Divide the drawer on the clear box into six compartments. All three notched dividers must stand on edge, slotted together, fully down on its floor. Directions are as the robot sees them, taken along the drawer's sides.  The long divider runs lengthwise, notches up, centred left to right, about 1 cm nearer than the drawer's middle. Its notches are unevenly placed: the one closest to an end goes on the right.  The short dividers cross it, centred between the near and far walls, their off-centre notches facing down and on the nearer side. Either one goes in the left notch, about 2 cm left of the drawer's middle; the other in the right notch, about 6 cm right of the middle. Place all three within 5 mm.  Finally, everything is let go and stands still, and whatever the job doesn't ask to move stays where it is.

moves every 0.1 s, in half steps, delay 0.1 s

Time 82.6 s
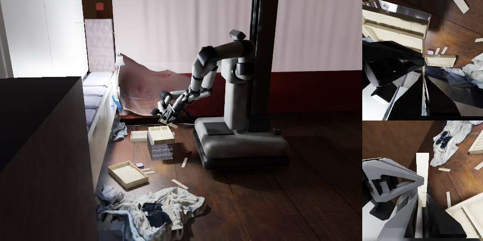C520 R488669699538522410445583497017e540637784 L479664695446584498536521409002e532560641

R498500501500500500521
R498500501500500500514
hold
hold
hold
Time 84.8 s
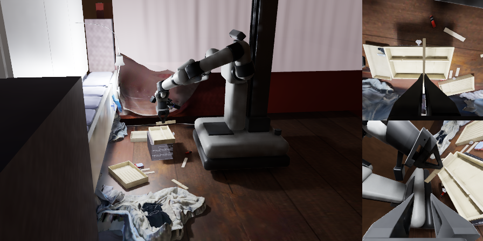C520 R482664746540521411445584496036e539611806 L473679723507600502524500403003e517581662

Re490478501 L493528504
R497498503 L492514508
R495498504 L496504509
R497500503 L500500508
L500498506
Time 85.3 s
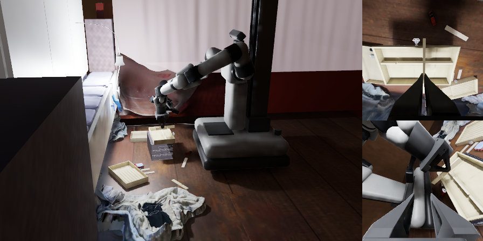C520 R482664746539522411445584496036e538608806 L471683723507600500524499403003e517586665

L500498506
L500498508
L500498508
L500498506
L500498506
L500498506
L500498506
L500498506
L499500504
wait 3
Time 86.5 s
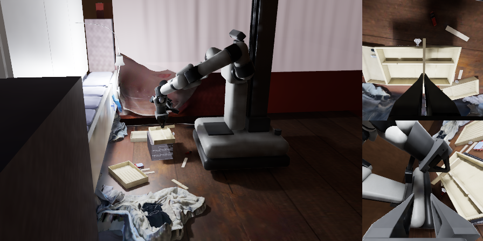C520 R482664747539522411445584496036e538608806 L471683723507600501524499403003e517586666

hold
L496506499
L493512496
L492518494
L492518494
L491516496
L491516498
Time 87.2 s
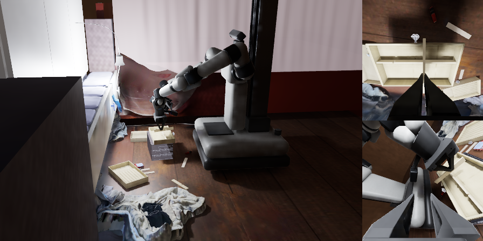C520 R482664747539522411445584496036e538608806 L469687722507600501524499403003e516589667

L496510499
L501504502
hold
hold
hold
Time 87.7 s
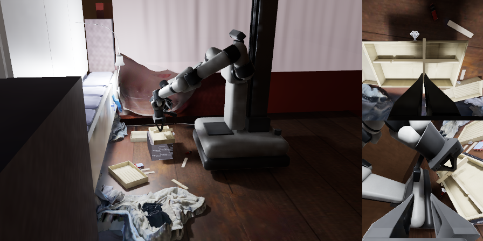C520 R482664747539522411445584496036e538608806 L468688722507600501523499403003e516590668

hold
L498504499
L496506499
L496508499
L496508501
L496508501
L498508501
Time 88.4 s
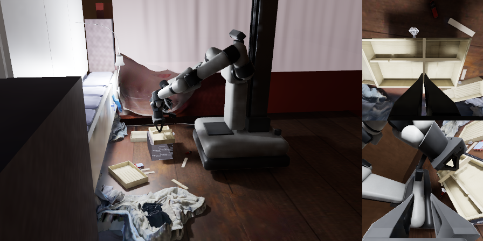C520 R482664747539522411445584496036e538608806 L467690721507600501524499403003e516592670

L496508501
L496508501
L496508501
L498508501
L498504501
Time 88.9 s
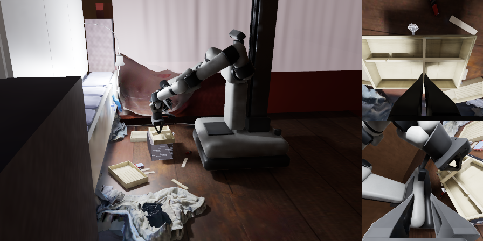C520 R482664747539522411445584496036e538608806 L466692721507600501523499403003e516593671

hold
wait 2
L500502500
L502504499
L502506501
L502506499
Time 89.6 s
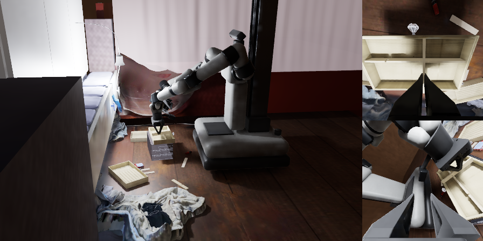C520 R482664747539522411445584496036e538608806 L466692721507600501523499403003e516593672

L502508499
L504510499
L504508499
L504508501
L504508501
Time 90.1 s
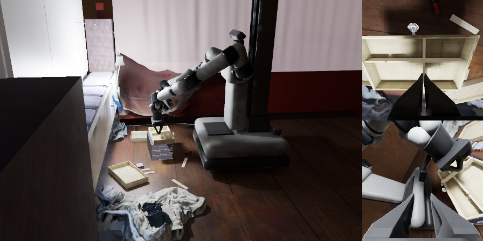C520 R482664747539522411445584496036e538608806 L465692721507600501523500403003e516594672

L504508499
L504508499
L506508498
L504508499
L504506499
L504508499
L504508499
L506508498
L506508498
L504506499
L504504499
L506502500
L506500498
hold
L503500495
L502502493
L503502495
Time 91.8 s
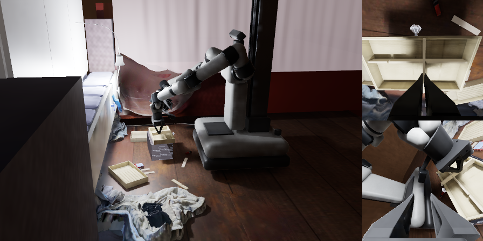C520 R482664747539522411445584496036e538608806 L466692722507600502523501403003e516594672

L503502495
L503502495
L501502496
hold
hold
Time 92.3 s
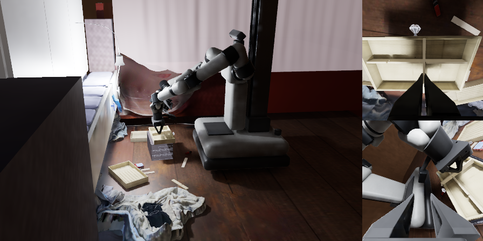C520 R482664747539522411445584496036e538608806 L466692722507600502523500403003e516594672

hold
hold
L501502498
L501504496
L501504498
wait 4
L499502498
L499504498
L500504500
L501506504
L501504504
hold
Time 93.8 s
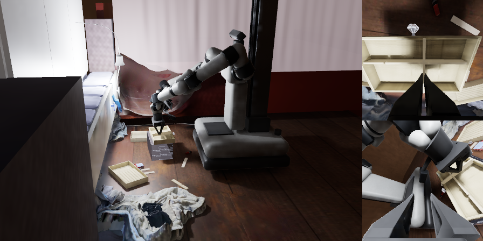C520 R482664747539522411445584496036e538608806 L466694721507600501524500403003e516594671

hold
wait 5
L501502502
L502504501
L503502503
L501500504
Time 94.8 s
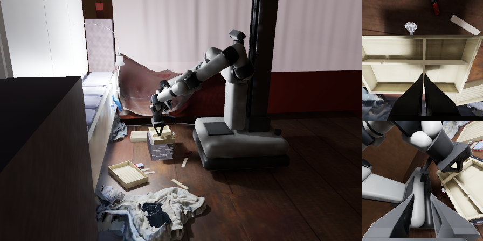C520 R482664747539522411445584496036e538608806 L466694721507600501524500403003e516595671

L501498504
L501498504
L502498506
L499498504
L499498504
L501500504
L501500504
L501498504
L501498504
L501498504
L501498504
L502498506
L500498506
L499498504
L502498506
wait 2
L501500502
L501502502
L501502502
L501504502
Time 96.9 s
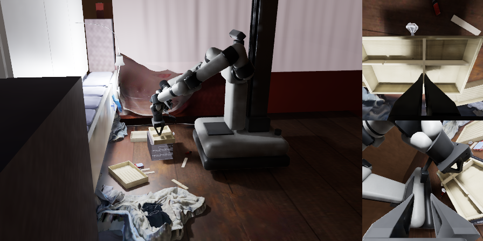C520 R482664747539522411445584496036e538608806 L466694721507600501524500403003e516595672

L501504502
L501504502
L502504501
L502504501
L502504501
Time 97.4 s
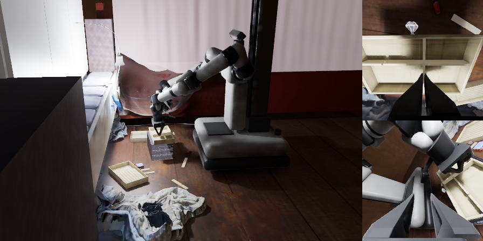C520 R482664747539522411445584496036e538608806 L466695721507600501524499403003e516595672

L502504501
L502504501
L502504501
L502502501
hold
L502502501
L502502501
L502502501
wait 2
L502500499
L504498499
L503498495
L499496498
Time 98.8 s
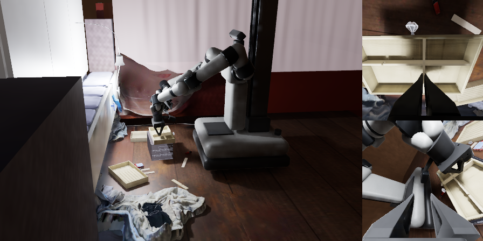C520 R482664747539522411445584496036e538608806 L467695722507600502523500403003e516595672

L498498494
L496498493
L496496495
L496496495
L496496495
L496496495
L496496495
L497498497
hold
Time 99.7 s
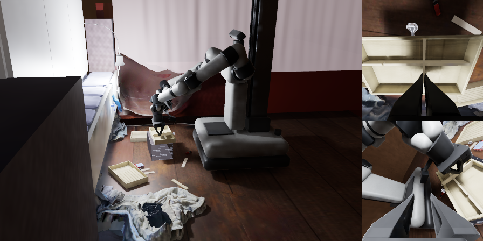C520 R482664747539522411445584496036e538608806 L467695722507600502523500403003e517595672

hold
L499500496
L501498496
L501498496
hold
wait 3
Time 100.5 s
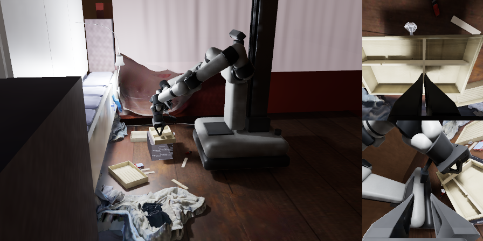C520 R482664747539522411445584496036e538608806 L467695721507600501523500403003e517595671

hold
hold
hold
L500502500
hold
L500504500
L501506502
L501504504
L501504504
L501504502
L501504502
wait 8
L500502500
L500506500
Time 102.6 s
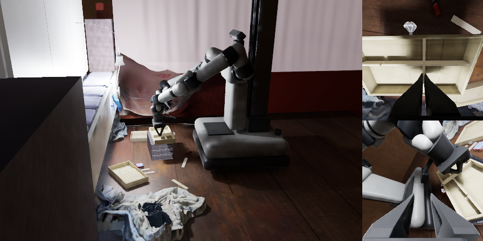C520 R482664747539522411445584496036e538608806 L467695721507600501523500403003e517595672

L500506500
L502508499
L504508499
L503506497
L504506499
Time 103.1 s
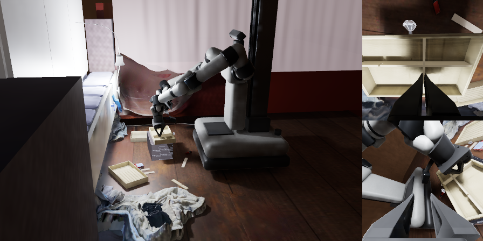C520 R482664747539522411445584496036e538608806 L467696721506600501523499403003e517596672

L504506499
L503504497
L503504497
L504504499
L504504499
L503504497
L503504497
L503504497
L503504497
L504504499
L504504499502500499536
L504504499502500499536
L500500500500500500524
L498496501498500501505
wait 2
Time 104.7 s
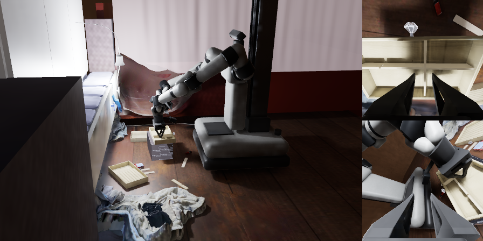C520 R482664747539522411445584496036e538608806 L467697722507600502523501403037e517595672

hold
L498482499
L498468499
L496446499
L496434493
L495444489
L492460488
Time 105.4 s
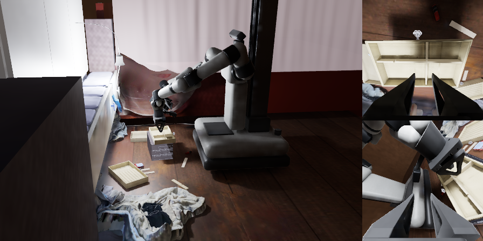C520 R482664747539522411445584496036e538608806 L467684723507600503523501403037e516590668

L497482490
L500494494
L501500496
L501500496
L501500496
hold
L501500496
hold
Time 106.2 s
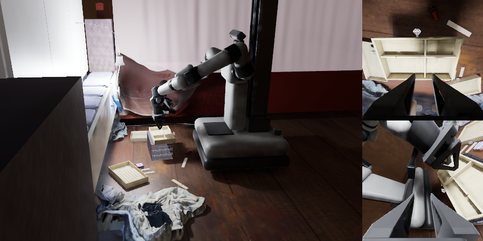C520 R482664747539522411445584496036e538608806 L467683722507600502524501403037e516587667

hold
hold
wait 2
L507500479500488500507
L515498458500474500507
L521498426498460501500
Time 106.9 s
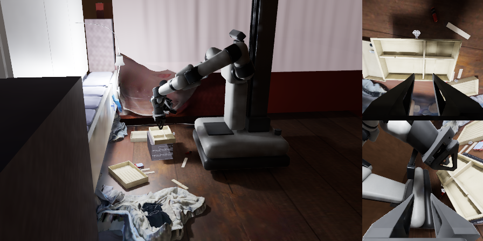C520 R482664747539522411445584496036e538608806 L469683719507600502531500405042e518585661

L521496405499448502500
L523496398499444502500
L524496400499444502500
L525498404499446502500
L526502406499446502500
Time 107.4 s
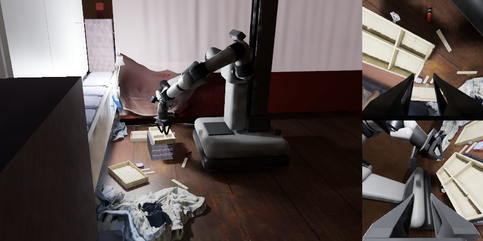C520 R482664747539522411445584496036e538608806 L478683693506600503575498434042e526578642

L525506404499444502500
L526510406499446502500
L528514407499446502500
L528520407499444502500e543510446
L532528406499444502500e544520448
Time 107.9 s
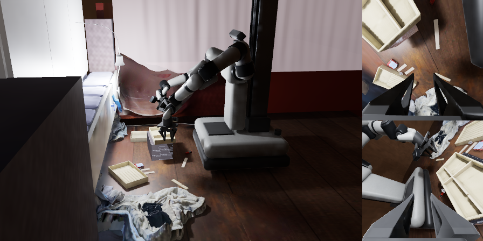C520 R482664747539522411445584496036e538608806 L484685670503600502596498473042e535576630

L536536407498444501500
L527538409499446502500
L525540410499446504500
L530550406499444502500
L531556402496444501500
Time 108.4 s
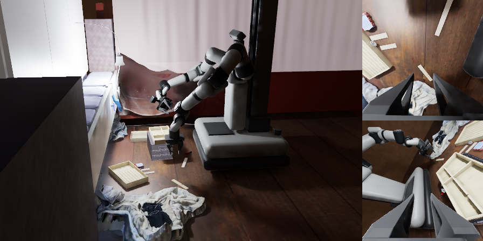C520 R482664747539522411445584496036e538608806 L495697646502600503596498526042e544583620

L530558400496444501500
L533556402496444501500
L530564413496452501500
L525574425496460501500
L514564461498478501500
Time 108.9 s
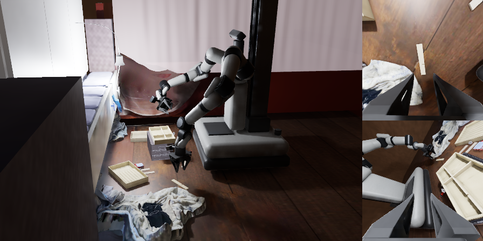C520 R482664747539522411445584496036e538608806 L501710626501600500578499562042e549590616

L506548490501494502500
L490524509
L482508511
L485500500
L486498496
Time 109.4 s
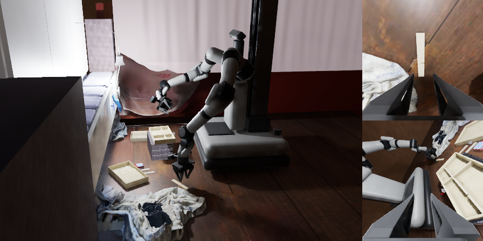C520 R482664747539522411445584496036e538608806 L504717625503600501576497565042e550596616

L486498496
L488500495
L488500495
L491500498
L491500498
L491500498
L491498498
L489498499
L491500498
L491500498
L491500498
L491500498
L491500498
L489514499
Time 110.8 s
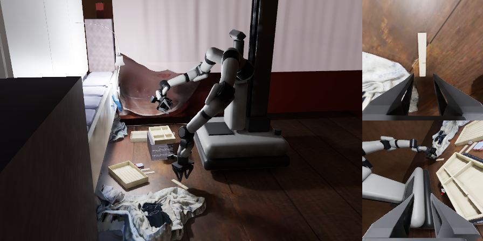C520 R482664747539522411445584496036e538608806 L502717624501600500576499565042e549598617

L492530500
L499540504
L502542508
L500532506
L500522506
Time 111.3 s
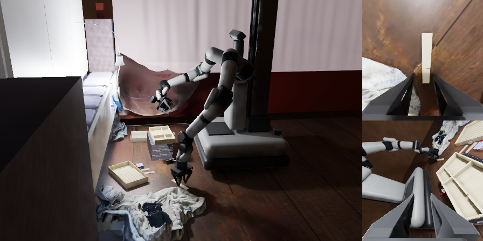C520 R482664747539522411445584496036e538608806 L501724623500600500576500565042e548602619

L502510506
L501504504
hold
hold
hold
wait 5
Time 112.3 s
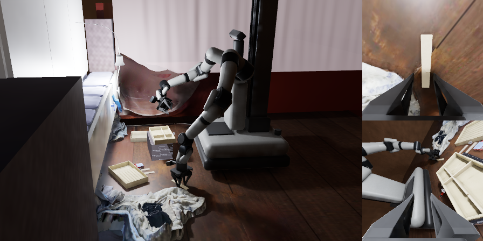C520 R482664747539522411445584496036e538608806 L501725624500600500576500565042e547604620

L500502500499500498494
L500504500499500498494
L502504501
L504504499
L504506499
L502506499
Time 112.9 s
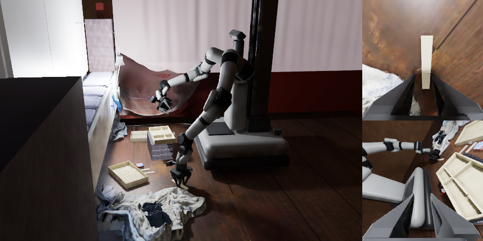C520 R482664747539522411445584496036e538608806 L501726624501600500576499565037e547604620

L502506499
L504506499
L504506499
L504506501
L504506499
L504506501
L504506499
L504506499
L504506499
L504506499
L504506499
L504506499
L504506501
L504508499
L504510499
L504510499500500500494
L504508501498500501494
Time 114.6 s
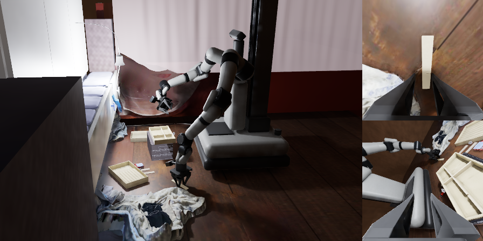C520 R482664747539522411445584496036e538608806 L501726623501600500576499565031e547604620

L507508502500500500488
L509508504500500500488
L510506506501500498488
L510502499499500498489
L511500503499500498490
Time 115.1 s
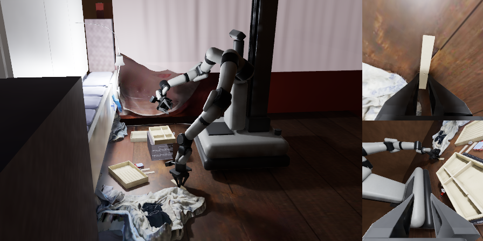C520 R482664747539522411445584496036e538608806 L500726623500600500576500565018e547604620

L509500502499500498490
L505500503500500500494
L506500500500500500494
L504500501500500500494
L504502501499500498504
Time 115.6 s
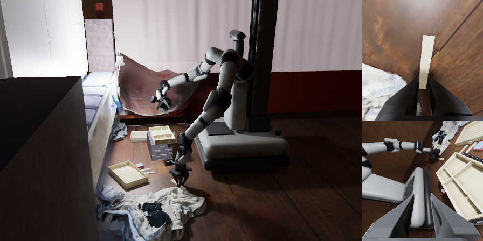C520 R482664747539522411445584496036e538608806 L500726624500600500576500565018e547604620

L504502501
L506500500
L508500498
L507500496
L506500498
L506500498
L506500498
L506500498
L505500496
L507500496
L506500498
L506498498500500500514
L507494496500500500511
L508494498499500498507
L510494493
